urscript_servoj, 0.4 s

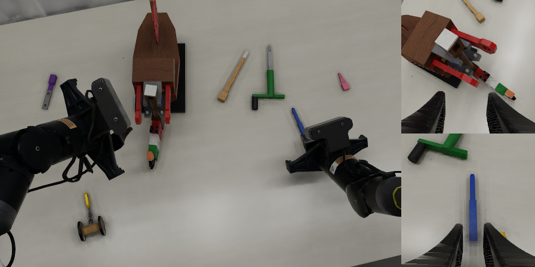R joints 7 104 -23 -7 -31 3, 339 -247 32, 69 14 -71, 19 -98 0, 18. L joints -16 88 -64 -30 39 77, 360 119 210, 45 -45 -77, -89 -34 -31, 37. Camera 76 18 904, 33 -4 -94, -13 -99 0
servoj([0.1171, 1.8144, -0.3951, -0.1251, -0.5374, 0.0494]) # right
rq_move(209) # right
servoj([-0.2854, 1.5446, -1.1176, -0.5256, 0.6842, 1.3399]) # left
rq_move(160) # left

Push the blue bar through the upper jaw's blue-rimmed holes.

servoj([0.1265, 1.8796, -0.4298, -0.0985, -0.5702, 0.0320]) # right
rq_move(213) # right
servoj([-0.2852, 1.5446, -1.1176, -0.5256, 0.6842, 1.3384]) # left
rq_move(158) # left
